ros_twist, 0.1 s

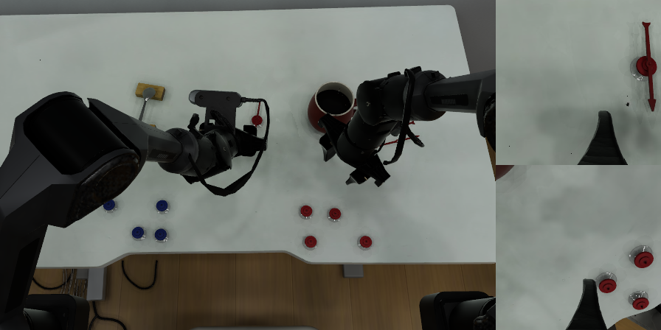R 273 -162 108, -7 9 -99, -79 -62 0, 51. L 355 28 80, 57 -19 -80, -15 -98 12, 51. Camera -1 5 855, 35 0 -94, -2 -100 -1

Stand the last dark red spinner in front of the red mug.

right_twist: {linear: {x: 0.000, y: 0.003, z: -0.001}, angular: {x: 0.01, y: 0.03, z: 0.03}}
right_gripper: {position: 0.052}
left_twist: {linear: {x: 0.006, y: -0.077, z: -0.032}, angular: {x: 0.29, y: -0.29, z: -0.11}}
left_gripper: {position: 0.052}
